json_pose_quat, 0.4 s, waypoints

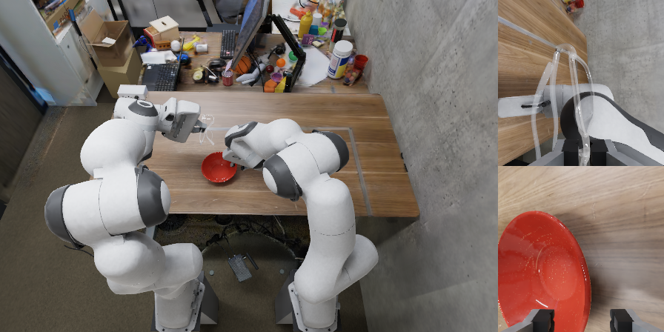R 495 39 76, -1 52 -86, -1 -86 -52, 39. L 480 160 361, 7 -90 -43, -4 -43 90, 8. Camera -185 -1 1176, 53 -1 -85, 0 -100 1
{"right": {"position": [0.495, 0.039, 0.076], "rotation": [0.268, -0.963, 0.002, 0.007], "gripper": 0.039}, "left": {"position": [0.480, 0.160, 0.361], "rotation": [0.534, 0.845, 0.002, 0.041], "gripper": 0.008}}

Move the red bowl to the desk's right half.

{"right": {"position": [0.507, 0.057, 0.040], "rotation": [0.260, -0.965, 0.001, -0.002], "gripper": 0.040}, "left": {"rotation": [0.533, 0.845, 0.002, 0.041], "gripper": 0.000}}
